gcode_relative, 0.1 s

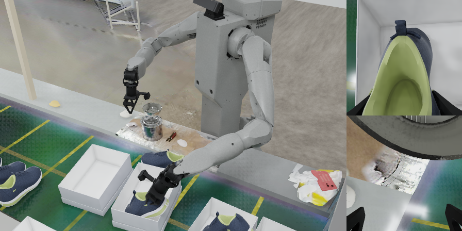R 464 -239 171, 4 2 -100, 68 73 4, 89. L 715 394 143, 30 -42 -86, -81 -58 0, 62. Camera 1258 1398 1351, -45 -69 -56, -84 55 0

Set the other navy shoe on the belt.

T1 G91 G1 X0.0 Y0.0 Z0.0 A0.0 B0.0 C0.0 S88.9
T2 G91 G1 X-2.8 Y1.4 Z7.7 A0.1 B0.0 C0.4 S21.6
